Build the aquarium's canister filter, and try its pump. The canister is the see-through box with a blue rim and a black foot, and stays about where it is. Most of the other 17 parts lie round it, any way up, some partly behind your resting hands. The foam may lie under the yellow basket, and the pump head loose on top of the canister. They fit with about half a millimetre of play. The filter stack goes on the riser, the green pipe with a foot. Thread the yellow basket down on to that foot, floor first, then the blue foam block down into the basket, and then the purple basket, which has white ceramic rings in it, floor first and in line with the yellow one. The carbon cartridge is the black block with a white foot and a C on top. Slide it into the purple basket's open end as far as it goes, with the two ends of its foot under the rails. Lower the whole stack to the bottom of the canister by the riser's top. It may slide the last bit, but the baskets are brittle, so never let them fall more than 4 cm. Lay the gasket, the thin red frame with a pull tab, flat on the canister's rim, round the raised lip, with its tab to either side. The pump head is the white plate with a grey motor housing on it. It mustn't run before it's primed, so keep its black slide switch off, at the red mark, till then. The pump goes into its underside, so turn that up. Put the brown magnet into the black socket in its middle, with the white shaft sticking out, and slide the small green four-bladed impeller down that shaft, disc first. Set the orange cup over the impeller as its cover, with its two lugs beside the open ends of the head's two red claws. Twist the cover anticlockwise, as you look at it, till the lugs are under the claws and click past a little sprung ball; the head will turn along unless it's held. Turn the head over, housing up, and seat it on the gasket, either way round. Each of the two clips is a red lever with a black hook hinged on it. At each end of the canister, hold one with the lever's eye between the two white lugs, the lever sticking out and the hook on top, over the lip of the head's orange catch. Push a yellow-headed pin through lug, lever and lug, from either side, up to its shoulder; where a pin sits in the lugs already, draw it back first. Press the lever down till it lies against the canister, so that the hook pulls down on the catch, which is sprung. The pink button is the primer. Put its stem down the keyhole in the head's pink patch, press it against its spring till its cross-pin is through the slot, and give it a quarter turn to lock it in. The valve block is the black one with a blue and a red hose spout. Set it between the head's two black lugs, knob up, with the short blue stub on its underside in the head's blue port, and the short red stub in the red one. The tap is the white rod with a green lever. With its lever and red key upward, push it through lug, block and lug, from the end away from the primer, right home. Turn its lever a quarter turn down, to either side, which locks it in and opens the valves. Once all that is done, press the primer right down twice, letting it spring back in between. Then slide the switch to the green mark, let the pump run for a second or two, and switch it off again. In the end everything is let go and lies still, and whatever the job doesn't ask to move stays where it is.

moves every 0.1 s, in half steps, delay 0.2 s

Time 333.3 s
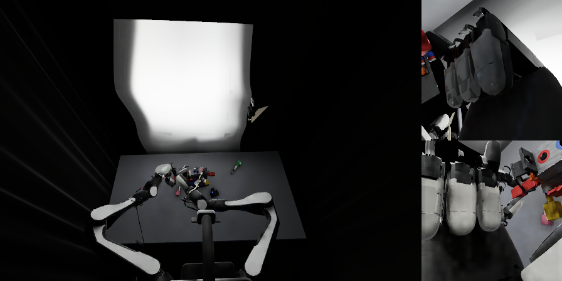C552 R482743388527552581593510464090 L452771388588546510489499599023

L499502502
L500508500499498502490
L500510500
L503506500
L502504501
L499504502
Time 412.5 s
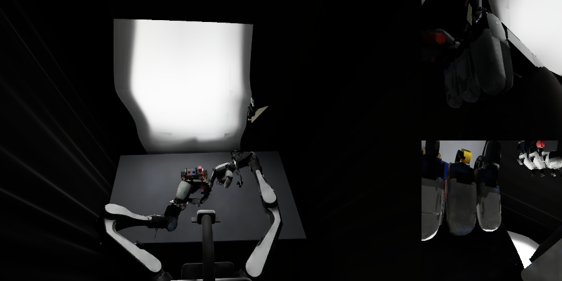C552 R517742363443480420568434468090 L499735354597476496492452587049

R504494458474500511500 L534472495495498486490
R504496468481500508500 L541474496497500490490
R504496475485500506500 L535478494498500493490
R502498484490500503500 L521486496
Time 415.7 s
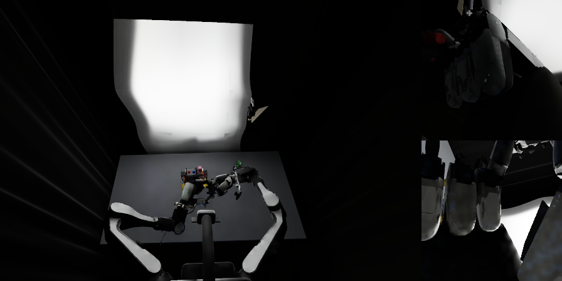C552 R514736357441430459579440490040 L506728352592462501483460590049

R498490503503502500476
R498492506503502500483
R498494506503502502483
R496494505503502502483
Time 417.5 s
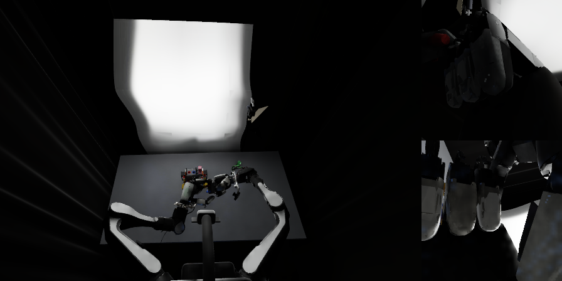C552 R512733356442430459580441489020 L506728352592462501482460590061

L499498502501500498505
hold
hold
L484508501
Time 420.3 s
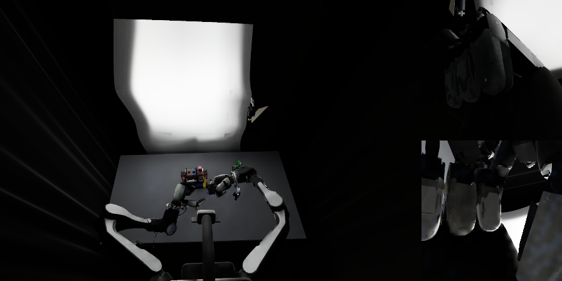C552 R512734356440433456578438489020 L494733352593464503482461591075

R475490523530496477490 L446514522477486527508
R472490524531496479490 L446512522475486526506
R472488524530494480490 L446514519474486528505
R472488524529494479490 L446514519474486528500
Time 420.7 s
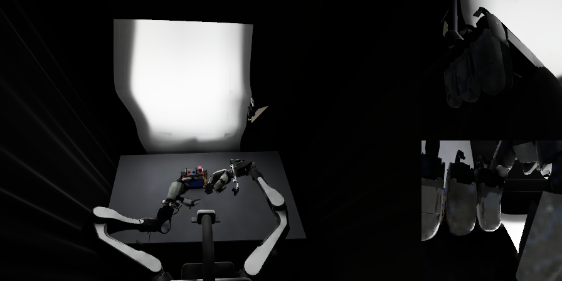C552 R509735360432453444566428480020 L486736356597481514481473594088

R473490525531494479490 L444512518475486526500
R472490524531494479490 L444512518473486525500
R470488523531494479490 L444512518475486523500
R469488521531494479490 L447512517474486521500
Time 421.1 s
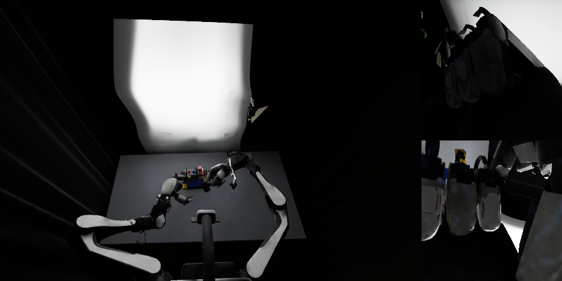C552 R506736365427481434552422466020 L475740360597507525476486596089

R469488521531494479490 L447512517474484521500
R470488520531494479490 L448510519474484521500
R468488519531492479490 L451508518475486519500
R468490519531492479490 L457508517475486516500
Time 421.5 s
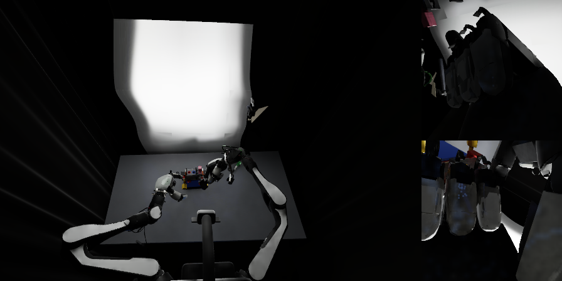C552 R502736370428507431539422451020 L464743363590530530469496595090

R465490519530492477490 L458510516474486515500
R467490517530492477490 L462512514472486517500
R467490517530490477490 L465512513472488517500
R467490517530490477490 L466514512474488518500
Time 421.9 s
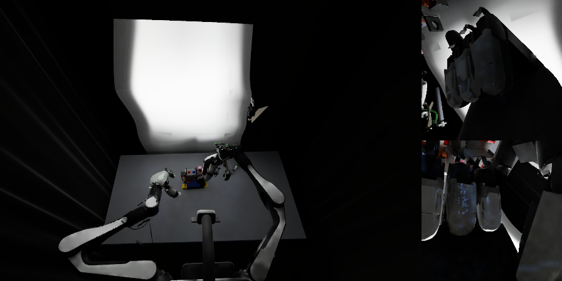C552 R499737374433530432528426439020 L455745365583547531463505593090

R465492516530492477490 L483508510483492510500
R466492515531490476490 L501502506494496501500
R466492515531490476490 L509500502
R466492515530490477490 L506500499
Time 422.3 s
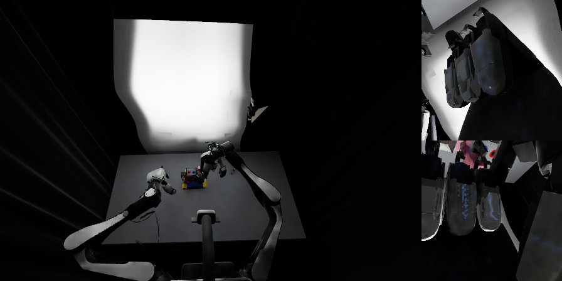C552 R495737379445557439517436425020 L449747367575560529455513588090

R466492515530490477490 L504500501
R466494515529490475490
R466496515529492475490
R466500512528492473490
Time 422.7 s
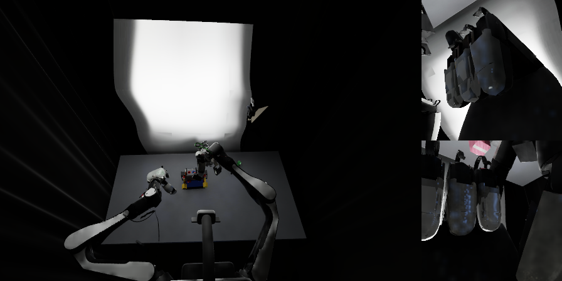C552 R492737383457574449511448415020 L449747367575559530455513588090

R466500512528490473490
R466502512528490473490
R468504513528492473490
R470508513526492472490
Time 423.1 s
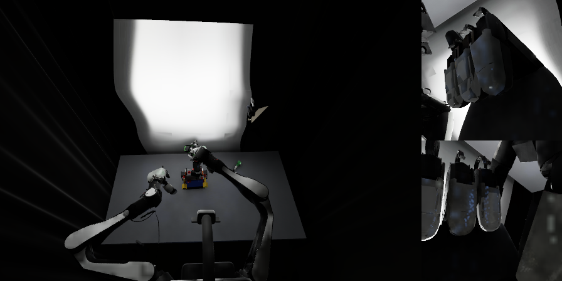C552 R488736387473589464506465407020 L450747367575559529455513588090

R472510511526492472490
R469510511526492472490
R470510510524492475490
R472512507520494480490
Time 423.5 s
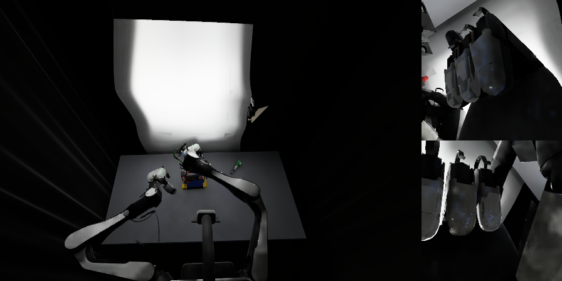C552 R484736392491598482505483402020 L450747367575559529455513589090

R478510503516494482490
R487510500508496489490
R488514499506498492490
R492516501506498492490
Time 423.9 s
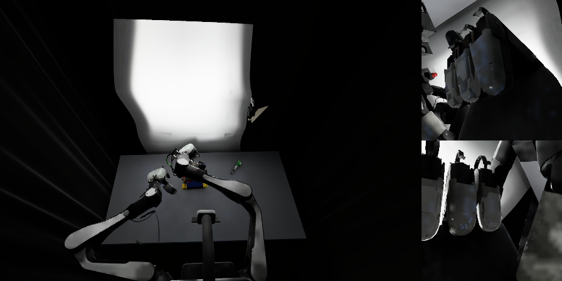C552 R480736394504600496507495400020 L450747367575559529455513589090

R493520502507498490490
R493522502506498492490
R494516498504498495490
R495510496
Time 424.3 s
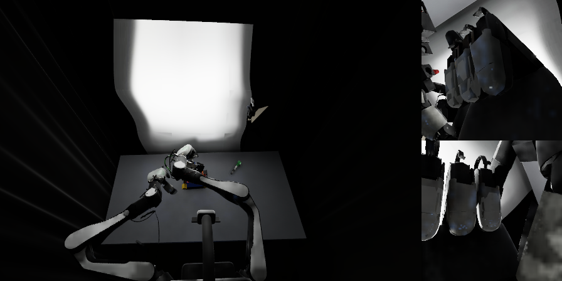C552 R479738395509600501508501400020 L450747367575559529455513589090

R497504498
R498504499
R500504497
R500504497
R498504499
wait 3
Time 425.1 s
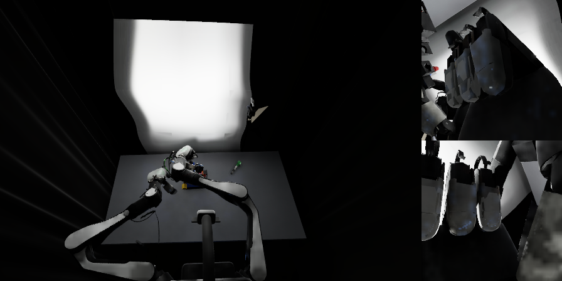C552 R479739395510599502508501400020 L450747367575559529455513589090

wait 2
R502506501
R502512504500498503490
R500516503
R496516502
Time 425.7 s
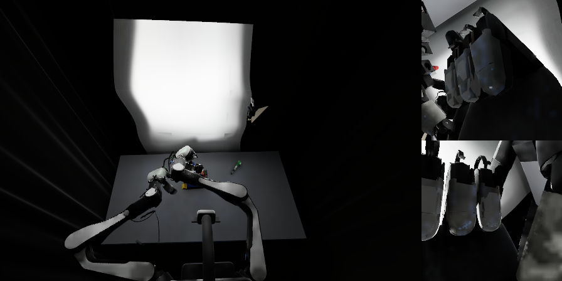C552 R478740395510599502508501400020 L450747367575559529455513589090

R496510502
R493504500
R494504501
R494508501
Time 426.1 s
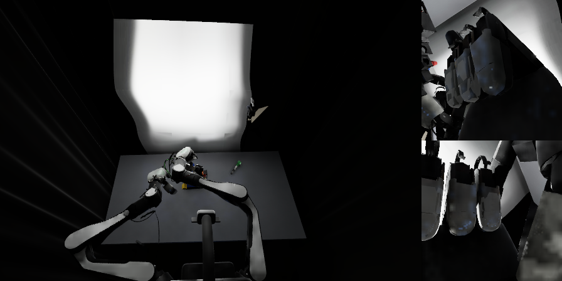C552 R478742395509600502509501400020 L450747367575559529455513589090

R503510500500498507490
R508512499498500513490
R506508499499498512490
R504504501
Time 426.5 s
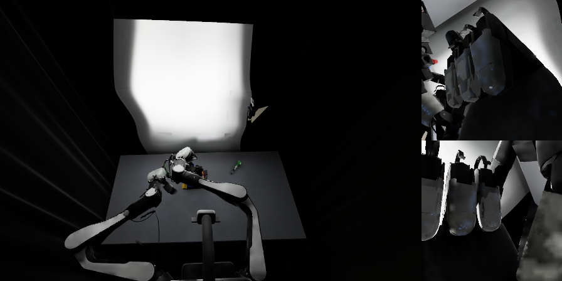C552 R478743395507600502508502400020 L450747367575559529455513589090

R504502501
hold
hold
hold
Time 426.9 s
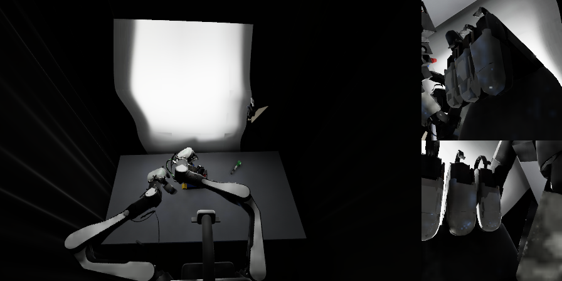C552 R478744395503600502509502400020 L450747367575559529455513589090

R502508501499500504490
R503514502498498509490
R504514501500498507490
R504514501
R504514501
R502516501499500502490
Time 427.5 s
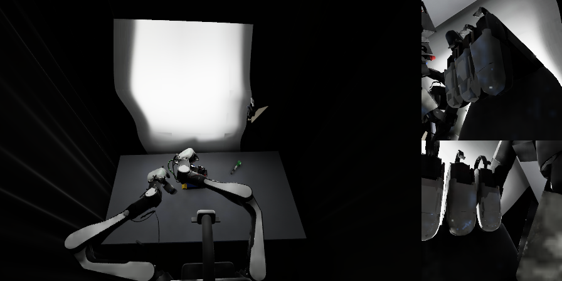C552 R479746395499600501510502400020 L450747367575559529455513589090

R502516501
R502510501
R500506500
R500504500
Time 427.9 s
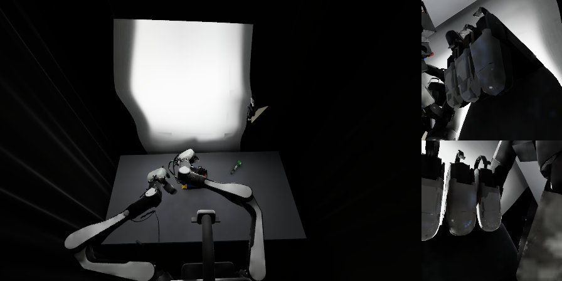C552 R479749395498600501510502401020 L450747367575559529455513589090

hold
R500504500
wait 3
R500502500500498500517
R500502500500498500517
R501502498500500500513
R501500498500502500508
R502494501500500500506
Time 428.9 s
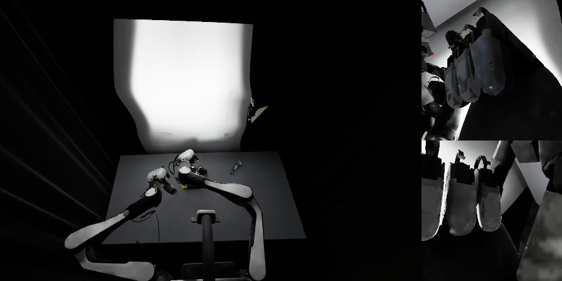C552 R479750395498600501511502401024 L450747367575559529455513589090

R502494501500500500505
R500494500502500501505
R499494502
R499496502
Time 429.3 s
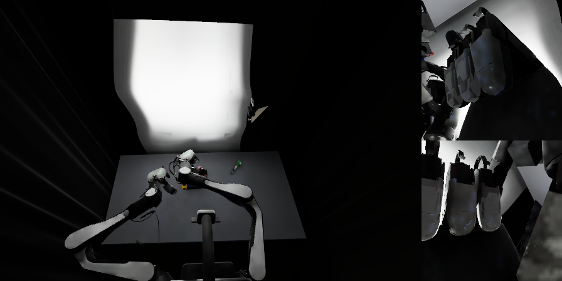C552 R479750395498600501511501401026 L450747367575559529455513589090

hold
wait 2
R500476500
R500454500
R508442509502494501540
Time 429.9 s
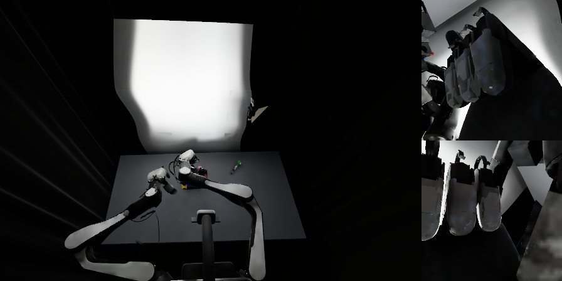C552 R479750395499600501511501401027 L450747367575559529455513589090

R516440515502488501540
R540472523500480497540
R557496531499476494540
R571516536498474493534
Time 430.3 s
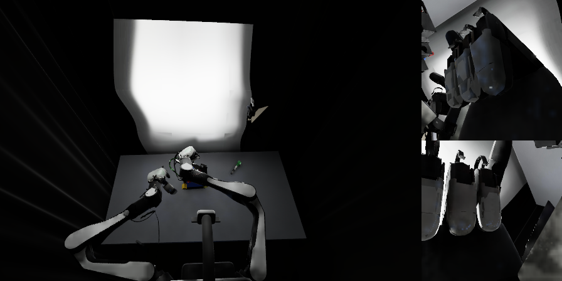C552 R482741397501600501520501402058 L450747367575559529455513589090

R577524538499474494524
R564524531500480497515
R567528528501480496509
R570526530505476494507
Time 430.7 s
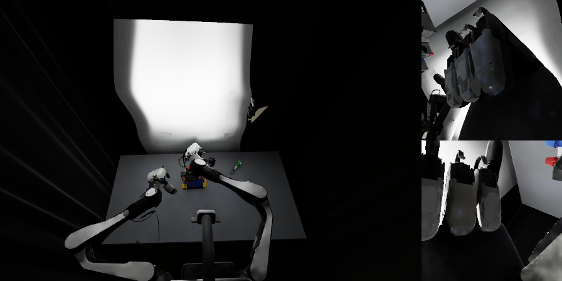C552 R492742403505600502536500407085 L450747367575559529455513589090

R564522528505478496505
R571520529507482498500
R577518531511480496500
R572518527510482497500
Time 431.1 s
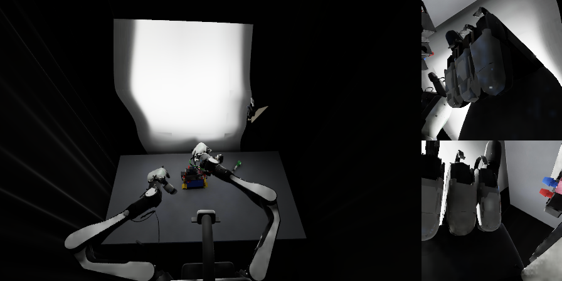C552 R504745409509599507552502415089 L450747367575559529455513589090

R573520526511486496500
R575520530514486495500
R575522530514486495500
R579526528515488494500
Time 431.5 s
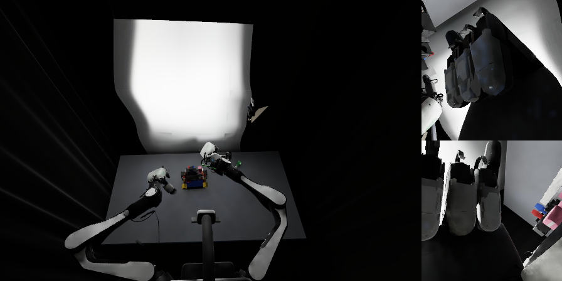C552 R516748415511598518563507423089 L450747367575559529455513589090

R581526529516490492500
R584526528516490489500
R585520527516492489500
R585514527518494489500
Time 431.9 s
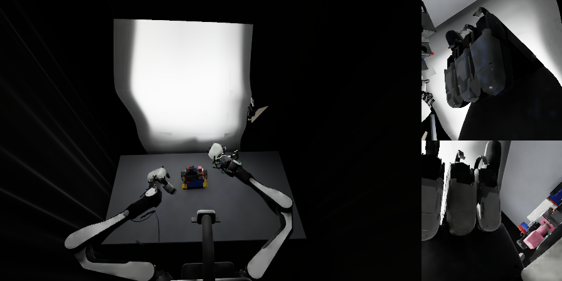C552 R527751419513595528570512430089 L450747367575559529455513589090

R585510527521494489500
R556510515512498494500
R557506511511500496500
R564496516517496490500
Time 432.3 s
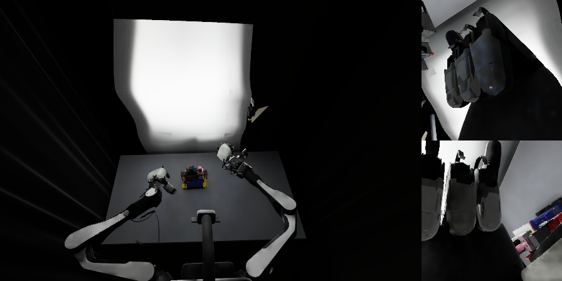C552 R540752424518589541575515435089 L450747367575559529455513589090

R572494517521496489500
R585494517521498486500
R590494518522500484500
R569496512517500488500
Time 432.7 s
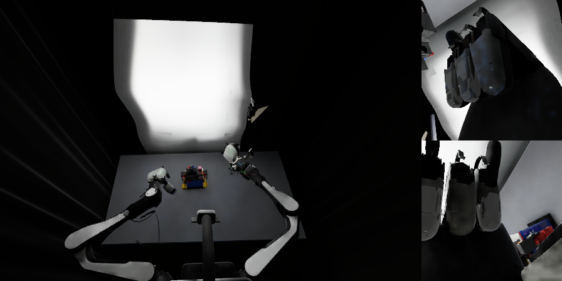C552 R550751428521582553578518440089 L450747367575559529455513589090

R548520509510500487500
R537540511506498485500
R522568507498498483500
R508584503492500484500
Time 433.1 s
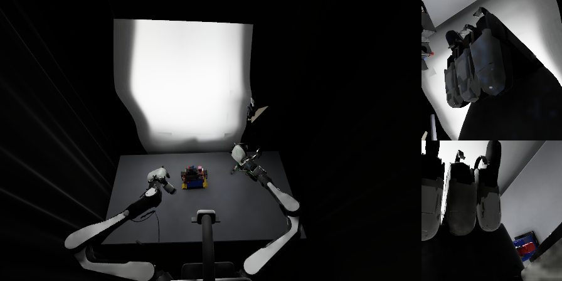C552 R564752431530573562580517442089 L450747367575559529455513589090

R499578502492500487500
R495570496492498491500
R496558495493498492500
R499548494495500494500
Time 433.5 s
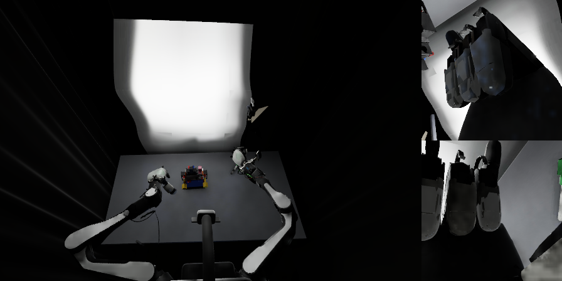C552 R566763432536572559581508442089 L450747367575559529455513589090

R499540494495500496500
R499532494
R498528496498500496500
R500524497498500496500
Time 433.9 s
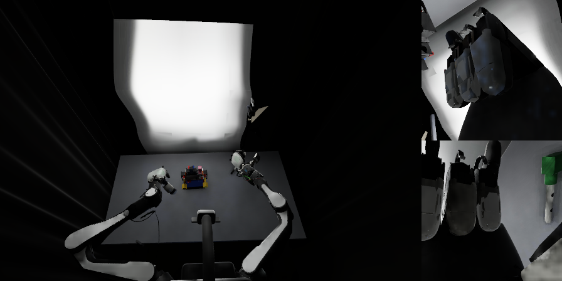C552 R566771431538573557581504442089 L450747367575559529455513589090

R501524496495500496500
R501524496
R502522497
R501518496
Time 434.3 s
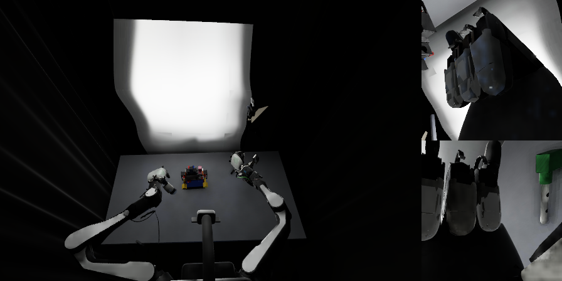C552 R565774431539573557581502442089 L450747367575559529455513589090

R501512496
R500508497
R502506497
R502506497
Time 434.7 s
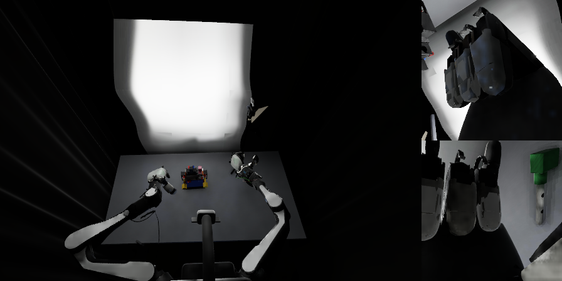C552 R566775431540573556581501441089 L450747367575559529455513589090

R502506497
R501504498
hold
hold
hold
